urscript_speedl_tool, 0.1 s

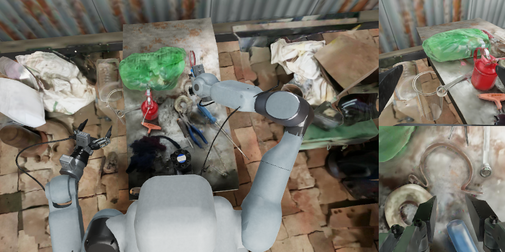R 39 1197 617, -9 92 39, 97 -1 26, 35. L -353 1047 398, 25 27 93, 96 2 -27, 101. Camera 1276, 0 94 34, 100 0 0

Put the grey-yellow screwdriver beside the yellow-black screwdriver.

speedl(in_tool([-0.105, -0.095, -0.036, 0.09, 0.10, -0.13]), a=5) # right
rq_move(165) # right
speedl(in_tool([0.000, 0.000, 0.000, 0.00, 0.00, 0.00]), a=5) # left
rq_move(0) # left
